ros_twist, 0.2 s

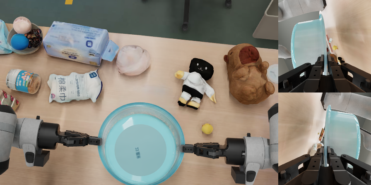R 253 -94 116, -10 99 -14, -29 11 95, 7. L 228 171 115, 8 -99 -14, 27 16 -95, 7. Camera 142 27 1020, 27 5 -96, 18 -98 0

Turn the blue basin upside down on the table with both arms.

right_twist: {linear: {x: -0.003, y: -0.001, z: -0.121}, angular: {x: -0.58, y: 0.44, z: -0.09}}
right_gripper: {position: 0.000}
left_twist: {linear: {x: -0.002, y: 0.001, z: -0.124}, angular: {x: 0.48, y: 0.53, z: 0.13}}
left_gripper: {position: 0.000}
